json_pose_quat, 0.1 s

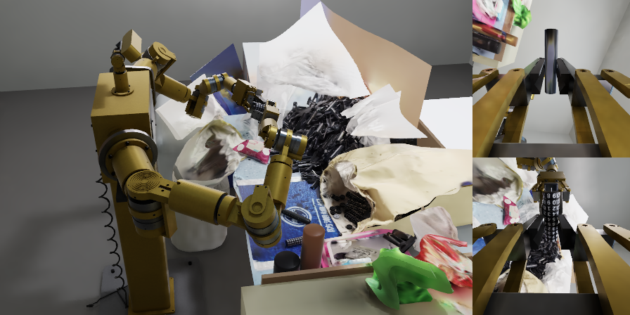R 417 -32 386, 16 94 -31, 34 24 91, 20. L 413 20 374, 23 -96 17, 34 25 91, 18. Camera 111 -1490 1211, 11 82 -56, 99 -14 0
{"right": {"position": [0.417, -0.032, 0.386], "rotation": [0.038, -0.188, -0.787, -0.586], "gripper": 0.020}, "left": {"position": [0.413, 0.020, 0.374], "rotation": [0.763, 0.611, 0.201, -0.062], "gripper": 0.018}}

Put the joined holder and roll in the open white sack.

{"right": {"position": [0.417, -0.030, 0.386], "rotation": [0.039, -0.188, -0.788, -0.585], "gripper": 0.000}, "left": {"rotation": [0.763, 0.611, 0.201, -0.063], "gripper": 0.000}}
